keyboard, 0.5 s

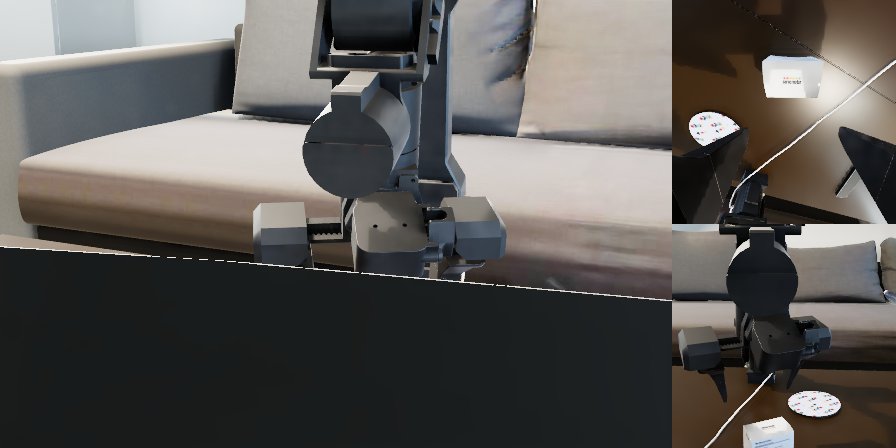R 31 250 640, 0 98 18, -100 1 -8, 86. Camera 351, 0 27 96, 100 0 0

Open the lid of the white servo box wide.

> f3 x40
